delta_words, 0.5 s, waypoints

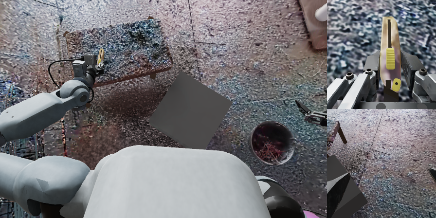R 476 665 167, -26 58 78, 94 -2 33, 101. L -297 932 400, 6 69 72, 100 0 -8, 26. Camera 1202, 0 98 18, 100 0 0

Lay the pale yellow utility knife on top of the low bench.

L down 11 tipaway 0 open 19
